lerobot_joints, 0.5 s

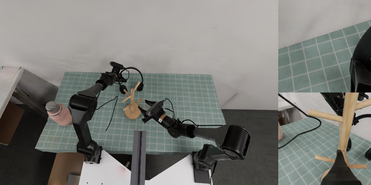R joints 62 81 -29 20 -37 -13, 232 28 256, 63 73 -27, 76 -65 1, 46. L joints -13 109 -70 5 13 4, 490 201 154, 65 -12 -75, -31 -94 -12, 10. Camera -130 31 1024, 50 3 -87, 6 -100 0
{"right_j1.pos": 61.6, "right_j2.pos": 81.4, "right_j3.pos": -29.2, "right_j4.pos": 19.8, "right_j5.pos": -37.1, "right_j6.pos": -13.0, "right_grip.pos": 46, "left_j1.pos": -12.9, "left_j2.pos": 108.9, "left_j3.pos": -70.2, "left_j4.pos": 5.1, "left_j5.pos": 13.3, "left_j6.pos": 4.4, "left_grip.pos": 10}

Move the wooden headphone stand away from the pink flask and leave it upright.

{"right_j1.pos": 58.3, "right_j2.pos": 96.8, "right_j3.pos": -43.9, "right_j4.pos": 13.1, "right_j5.pos": -37.0, "right_j6.pos": -8.1, "right_grip.pos": 45, "left_j1.pos": -12.8, "left_j2.pos": 108.9, "left_j3.pos": -70.2, "left_j4.pos": 5.1, "left_j5.pos": 13.3, "left_j6.pos": 4.4, "left_grip.pos": 0}
